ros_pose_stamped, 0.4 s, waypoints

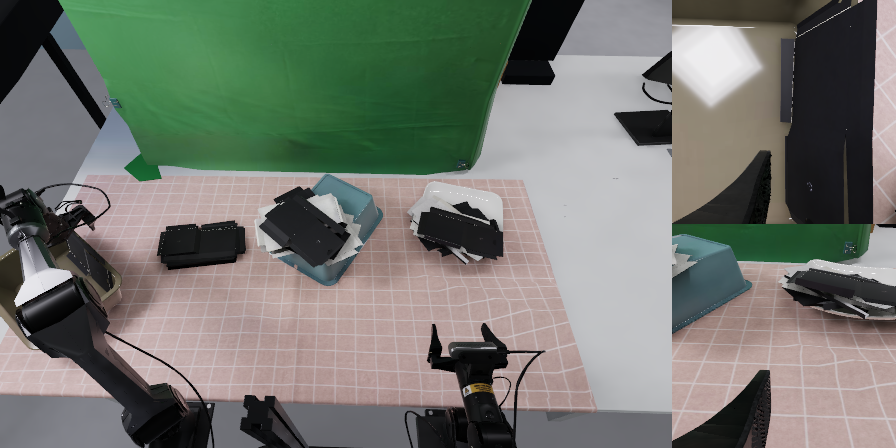R 174 -294 147, 95 1 -30, 2 -100 4, 100. L 363 600 164, 25 21 -95, 79 -61 7, 99. Camera -101 -39 941, 56 1 -83, 2 -100 0
right_pose: {position: {x: 0.1743, y: -0.2938, z: 0.1465}, orientation: {x: 0.807, y: 0.021, z: 0.590, w: 0.008}}
right_gripper: {position: 0.0998}
left_pose: {position: {x: 0.3629, y: 0.5995, z: 0.1639}, orientation: {x: -0.883, y: -0.439, z: -0.161, w: 0.040}}
left_gripper: {position: 0.0994}

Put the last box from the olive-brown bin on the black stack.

right_pose: {position: {x: 0.1744, y: -0.2939, z: 0.1466}, orientation: {x: 0.807, y: 0.021, z: 0.590, w: 0.008}}
left_pose: {position: {x: 0.3809, y: 0.6149, z: 0.1138}, orientation: {x: -0.876, y: -0.447, z: -0.181, w: -0.001}}
left_gripper: {position: 0.0862}
